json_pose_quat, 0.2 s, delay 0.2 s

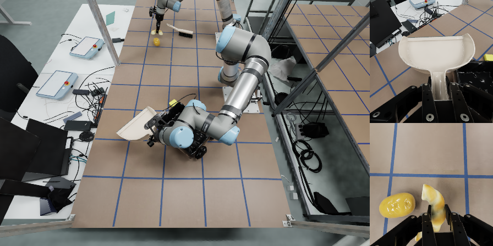R 702 -396 69, 26 1 -97, 5 -100 0, 31. L 589 790 251, 45 -38 -81, -64 -77 0, 30. Camera 453 1132 999, -3 -48 -87, -100 -1 3
{"right": {"position": [0.702, -0.396, 0.069], "rotation": [0.003, -0.991, -0.024, -0.131], "gripper": 0.031}, "left": {"position": [0.589, 0.790, 0.251], "rotation": [0.108, 0.894, -0.323, 0.291], "gripper": 0.030}}

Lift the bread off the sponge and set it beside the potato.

{"right": {"position": [0.701, -0.395, 0.024], "rotation": [0.004, -0.991, -0.023, -0.130], "gripper": 0.000}, "left": {"rotation": [0.107, 0.894, -0.323, 0.291], "gripper": 0.000}}
